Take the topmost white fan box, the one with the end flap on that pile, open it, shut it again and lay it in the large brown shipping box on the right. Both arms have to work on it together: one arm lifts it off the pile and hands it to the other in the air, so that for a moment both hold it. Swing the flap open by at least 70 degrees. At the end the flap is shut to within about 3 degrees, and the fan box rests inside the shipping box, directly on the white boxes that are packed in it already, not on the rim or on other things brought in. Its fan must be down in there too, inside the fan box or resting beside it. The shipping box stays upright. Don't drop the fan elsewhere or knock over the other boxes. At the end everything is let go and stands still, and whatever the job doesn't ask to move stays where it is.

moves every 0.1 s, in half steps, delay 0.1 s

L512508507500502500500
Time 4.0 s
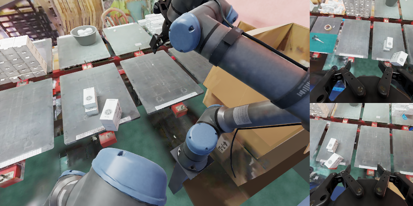C550 R508589403475589537583500556087 L356583305473587541584501555088

L523514513500506500500
L555536531500512500500
L578550543500518500500
L608568559500522500500
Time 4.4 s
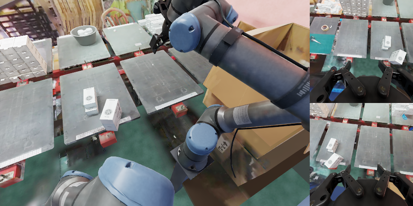C550 R508589403475589537583500556087 L364588310475587543587501549088

L618574562500524500500
L625580567500526500500
L625580567502528501500
L625578567502528501500
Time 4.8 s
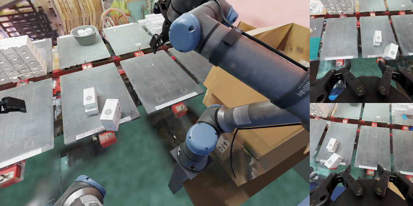C550 R508589403475589537583500556087 L386602322483587546594501534088

L625580567500526500500
L624582569500526500500
L624584569500526500500
L615588570501526498500
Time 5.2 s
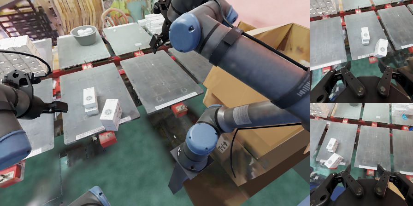C550 R508589403475589537583500556087 L409617334491587549598501518088

L608594572499524497500
L596604576500520500500
L591610576500518500500
L576604571500516500500
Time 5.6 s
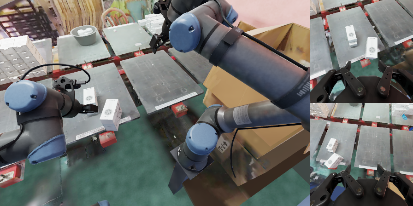C550 R508589403475589537583500556087 L425632346497587550600500505088

L566596565500514500500
L545568546500510500500
L531548531500506500500
L512520513
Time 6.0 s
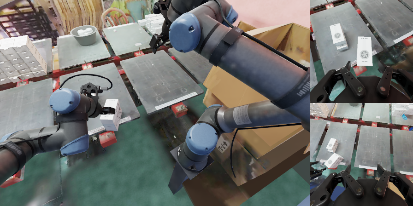C550 R508589403475589537583500556087 L436649357502587550600500497088

L506508507
hold
hold
L500510506
L498520512
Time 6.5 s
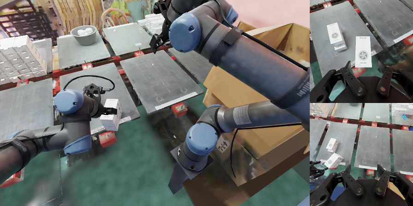C550 R508589403475589537583500556087 L437650358502587550600500497088

L498544523500502500500
L500560530
L501564532
L502554529
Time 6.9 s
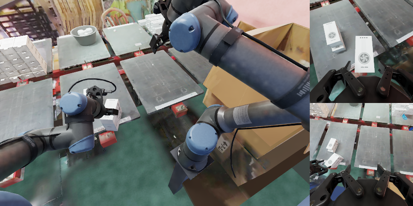C550 R508589403475589537583500556087 L437659363502587550600500496088

L499532519
L500518513
L500506506500500500460
L500504504500500500460
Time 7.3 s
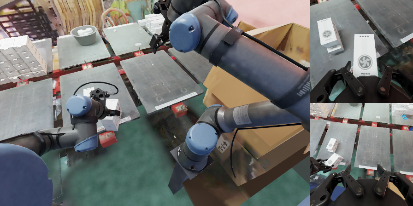C550 R508589403475589537583500556087 L437664366502587550600500496087

L501500503500500500460
L500500500500500500460
L500500500500500500460
L500500500500500500460
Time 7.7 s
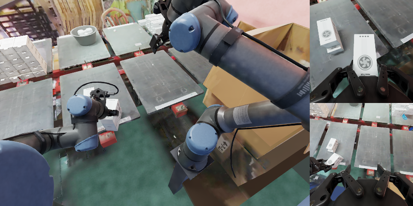C550 R508589403475589537583500556087 L437664366502587550600500496068

L500500500500500500460
R486504497501492503500 L500490500
R472508494502482507500 L500480500
R435518485503460514500 L497450501499504502490
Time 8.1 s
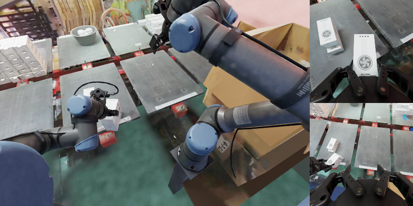C550 R507589403473589537582501558087 L437663366502587550600500496068

R410524478503444520500 L495430502497506501490
R387530471504428523500 L483410505492522505490
R383532470506424525500 L473408505486534508490
R379534468507422526500 L460404509481550512490
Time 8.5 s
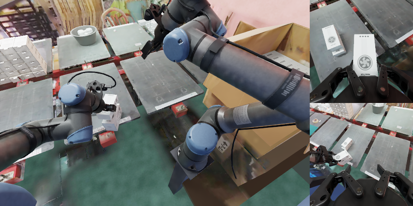C550 R490593398451583525555508583087 L436651366505589546599501487068

R381534469505424527500 L454406509478556513490
R382532467505424527500 L452406510476560514490
R382532467505424527500 L450406507476562514490
R382534467506424525500 L452408508476560514490
